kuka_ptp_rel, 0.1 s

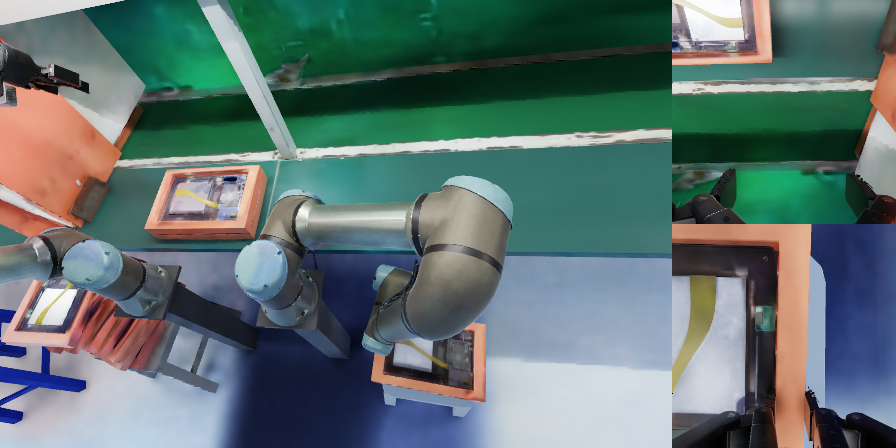R joints -16 -25 135 -201 -90 -11, 31 -594 449, 0 0 -100, 100 -8 0, 25. L joints 71 -127 113 -104 -82 -14, 375 277 1149, 48 0 -88, 2 100 1, 88. Camera -253 -540 1612, 47 22 -86, 10 -98 -19

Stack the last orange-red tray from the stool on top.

R: PTP_REL {A1 0.00, A2 -0.88, A3 0.44, A4 0.46, A5 0.00, A6 0.00}
R: GRIP(0.0)
